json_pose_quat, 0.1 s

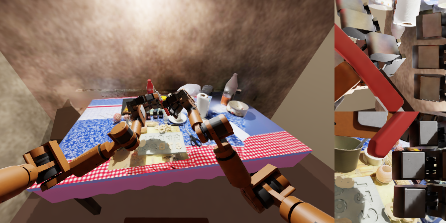R 629 15 285, -14 85 -51, -61 33 72, 12, tips -134 -59 125, -130 -90 120, -88 -100 113, -65 -123 100. L 668 52 325, -2 -93 36, 69 -28 -67, 42, tips -133 61 128, -136 108 127, -112 136 127, -89 161 115. Base. Camera 82 -1 637, 82 0 -57, 0 -100 1
{"right": {"position": [0.629, 0.015, 0.285], "rotation": [0.106, -0.316, 0.809, 0.484], "gripper": 0.012, "thumb": [-0.134, -0.059, 0.125], "index": [-0.130, -0.090, 0.120], "middle": [-0.088, -0.100, 0.113], "ring": [-0.065, -0.123, 0.100]}, "left": {"position": [0.668, 0.052, 0.325], "rotation": [0.301, 0.219, 0.520, -0.769], "gripper": 0.042, "thumb": [-0.133, 0.061, 0.128], "index": [-0.136, 0.108, 0.127], "middle": [-0.112, 0.136, 0.127], "ring": [-0.089, 0.161, 0.115]}, "base": [0.000, 0.000, 0.000]}

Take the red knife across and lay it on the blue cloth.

{"right": {"position": [0.629, 0.014, 0.285], "gripper": 0.011, "index": [-0.130, -0.090, 0.121], "middle": [-0.089, -0.100, 0.112], "ring": [-0.066, -0.124, 0.100]}, "left": {"rotation": [0.297, 0.222, 0.522, -0.768], "gripper": 0.041, "thumb": [-0.133, 0.060, 0.128], "index": [-0.135, 0.108, 0.127], "ring": [-0.088, 0.160, 0.115]}}
